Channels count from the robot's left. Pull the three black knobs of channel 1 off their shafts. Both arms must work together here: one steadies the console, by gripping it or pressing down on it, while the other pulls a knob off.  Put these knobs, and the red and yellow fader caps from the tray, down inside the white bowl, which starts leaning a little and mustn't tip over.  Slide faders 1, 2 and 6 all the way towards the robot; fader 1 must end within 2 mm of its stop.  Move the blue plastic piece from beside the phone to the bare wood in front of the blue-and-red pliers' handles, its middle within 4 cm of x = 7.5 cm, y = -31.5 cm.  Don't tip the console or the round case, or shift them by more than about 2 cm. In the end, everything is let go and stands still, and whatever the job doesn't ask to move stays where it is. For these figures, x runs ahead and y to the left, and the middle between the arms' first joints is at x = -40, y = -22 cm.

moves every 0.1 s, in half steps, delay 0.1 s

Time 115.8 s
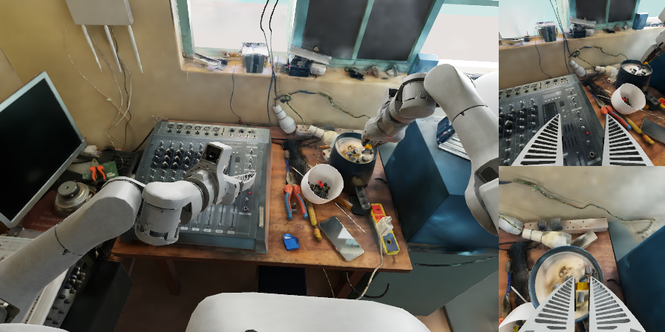C549 R603674431510588546599498484021e594599317 L499653382535557574590501457069e395617284

R500496500
hold
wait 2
R479500485504496500490
R460498468506492500490
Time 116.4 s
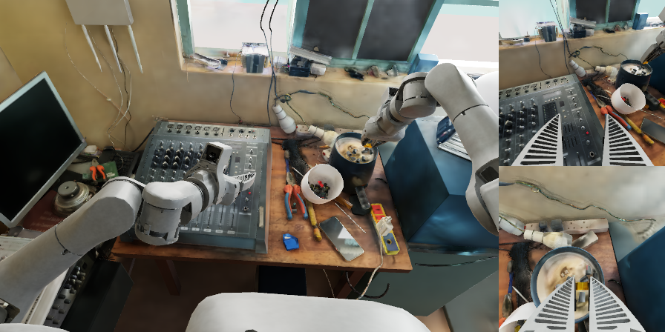C549 R601673431509588547599499484021e595600316 L499653382535557574590501457069e395617284

R453514453506490498490
R451516453508488500490
R451516455508490500490
R455520454506492500490
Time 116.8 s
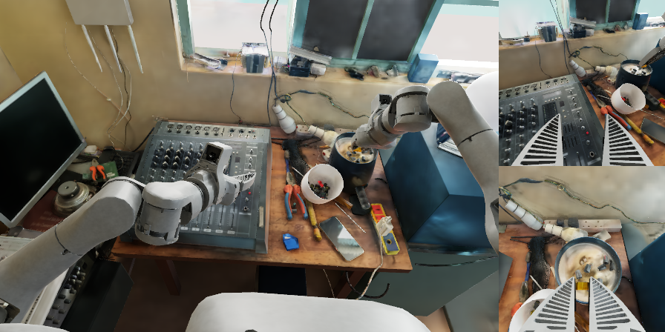C549 R590672422505585553600499493021e605609305 L499653382535557574590501457069e395617284

R449526455506490500490e539522448
R453526457506490500490e537516450
R456526460508492500490
R450536459508492500490
